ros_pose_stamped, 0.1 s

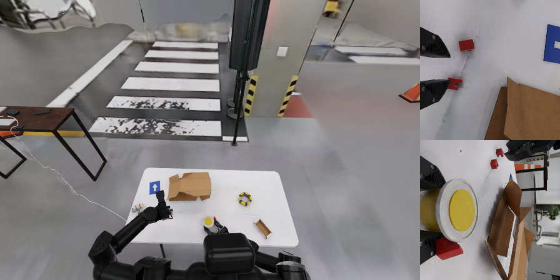R 389 61 20, 68 67 -30, 71 -71 2, 58. L 427 353 64, 29 13 -95, 38 -92 -1, 34. Camera -52 58 1299, 70 1 -71, 3 -100 2
right_pose: {position: {x: 0.3886, y: 0.0611, z: 0.0201}, orientation: {x: -0.744, y: -0.313, z: -0.547, w: 0.220}}
right_gripper: {position: 0.0578}
left_pose: {position: {x: 0.4268, y: 0.3528, z: 0.0635}, orientation: {x: -0.968, y: -0.191, z: -0.157, w: 0.036}}
left_gripper: {position: 0.0342}

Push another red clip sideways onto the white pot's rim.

right_pose: {position: {x: 0.3847, y: 0.0643, z: 0.0192}, orientation: {x: -0.744, y: -0.315, z: -0.544, w: 0.225}}
right_gripper: {position: 0.0447}
left_pose: {position: {x: 0.4319, y: 0.3685, z: 0.0644}, orientation: {x: -0.961, y: -0.217, z: -0.165, w: 0.037}}
left_gripper: {position: 0.0395}
